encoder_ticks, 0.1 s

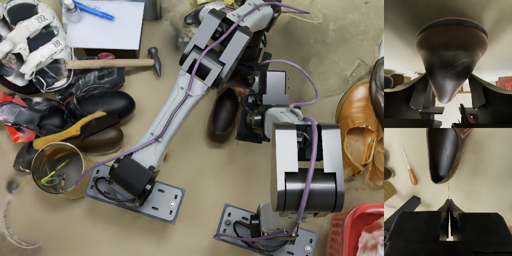R joints 17 97 32 -10 -15 9, 212 -32 134, 17 33 -93, 20 -93 -29, 0. L joints -17 163 121 -68 5 -15, 357 15 49, -35 1 -94, -2 -100 0, 81. Camera -82 -9 1239, 24 8 -97, 31 -95 0
2241,3148,2408,1938,1872,2152,0,1852,3903,3428,1274,2108,1876,81

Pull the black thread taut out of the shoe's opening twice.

2245,3084,2412,1914,1872,2170,0,1852,3909,3428,1280,2108,1876,40
